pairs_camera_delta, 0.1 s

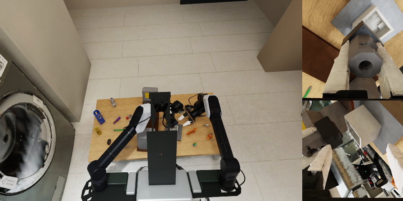R 223 153 1214, -81 56 16, 53 61 59, 71. L 141 150 1161, 23 43 87, 58 66 -48, 33. Camera 1439, -3 -56 -83

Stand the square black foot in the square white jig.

R: position x=-1 y=-1 z=-1 rotation rx=+0.3 ry=-0.2 rz=+0.0 grip=-1 | L: position x=+17 y=+12 z=-2 rotation rx=+1.1 ry=+1.3 rz=+1.1 grip=-33
